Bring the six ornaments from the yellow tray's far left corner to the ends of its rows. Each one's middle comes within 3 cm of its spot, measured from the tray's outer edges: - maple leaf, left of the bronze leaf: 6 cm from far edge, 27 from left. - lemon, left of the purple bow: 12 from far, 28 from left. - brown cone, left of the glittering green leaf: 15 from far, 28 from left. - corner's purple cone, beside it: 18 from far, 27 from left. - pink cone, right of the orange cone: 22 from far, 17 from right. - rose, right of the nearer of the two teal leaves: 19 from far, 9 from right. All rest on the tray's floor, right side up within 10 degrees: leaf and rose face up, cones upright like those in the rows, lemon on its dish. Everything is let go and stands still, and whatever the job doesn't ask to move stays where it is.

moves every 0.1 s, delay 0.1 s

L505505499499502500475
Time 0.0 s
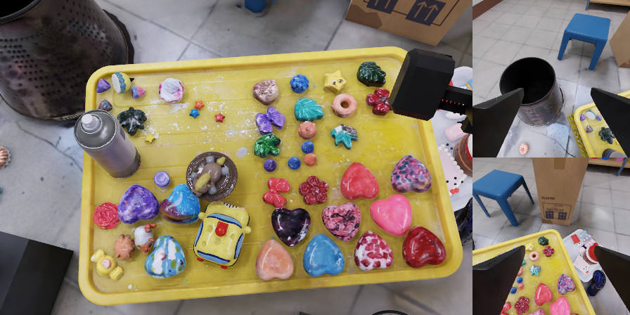C571 R568599311517563575597502476086 L416599350514565574598501480087

L510510499498503500476
L522522497494508501490
L531531496492511502510
L542541495489514502500
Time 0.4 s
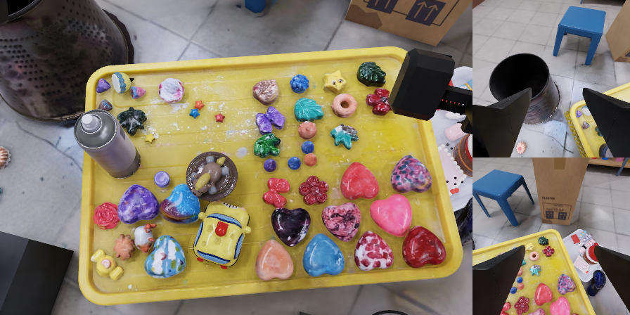C571 R568599311517563575597502476086 L424607349521571568596500471059

L547546495488515502500
L550547497487514502500
L550547497487513501500
L549547497488514503500
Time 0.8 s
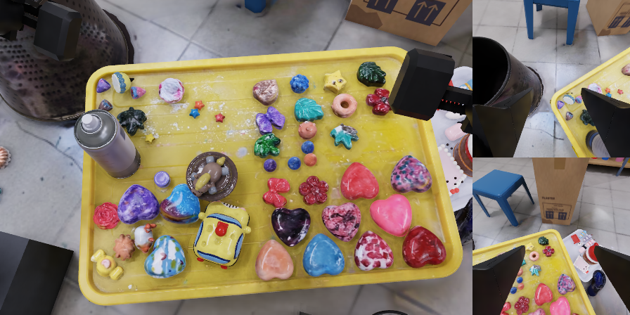C571 R568599311517563575597502476086 L443626347530582549588496453062

L549547496489515504500
L548547491492521507500
L547547487495526508500
L540543487499526507500
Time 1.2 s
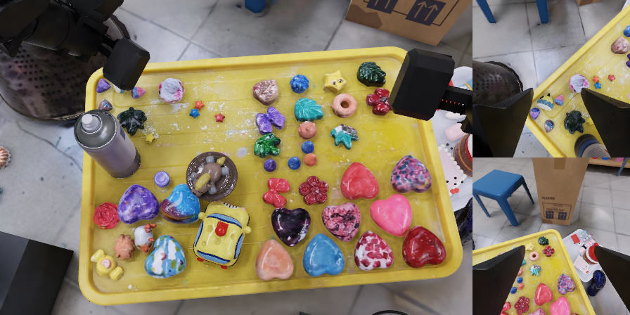C571 R568599311517563575597502476086 L463646344534590529572496431062

L534538487501524506500
L520528493501515504500
L511520497501508502500
L504509500
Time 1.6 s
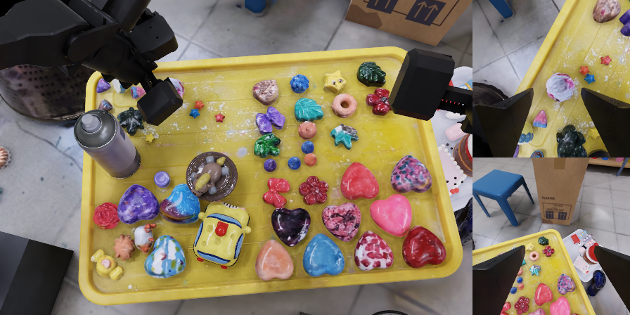C571 R568599311517563575597502476086 L472658340534591522554500416062

L501503500
hold
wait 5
L502503499499500501500
L503508498498499502500
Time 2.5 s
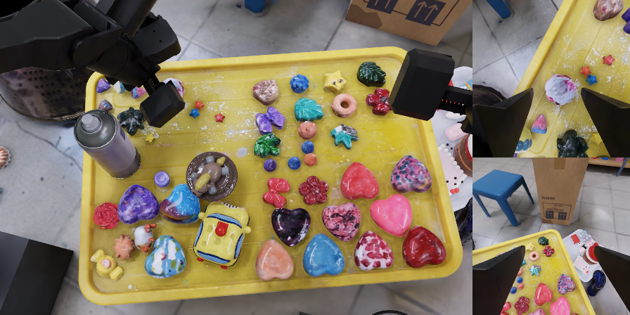C571 R568599311517563575597502476086 L473659340534591521553500415062

L504511498499499502500
L504514499499499503500
L503512500
L502510501
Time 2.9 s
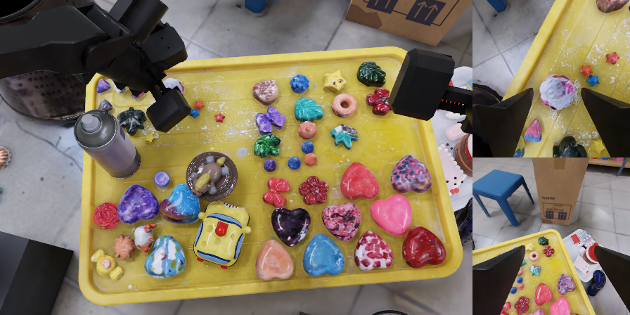C571 R568599311517563575597502476086 L474664339531593520554500416062

L501507501
L500505501
L500503501
hold
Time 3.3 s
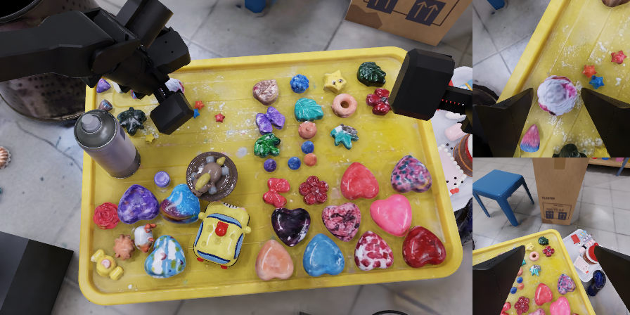C571 R568599311517563575597502476086 L475666340531593520554500416062

L500501500500500500476
L500501500500500500476
L500500500501500500490
hold
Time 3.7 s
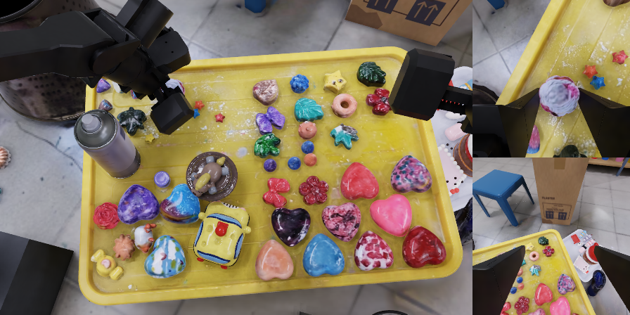C571 R568599311517563575597502476086 L475666340531593520554500416043

hold
hold
L500497500500500500506
L499494500
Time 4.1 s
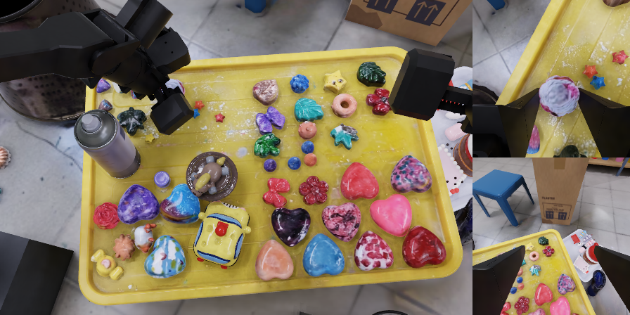C571 R568599311517563575597502476086 L475666340531593520554500416043

L498487499
L497482498
L498483499
L499488499
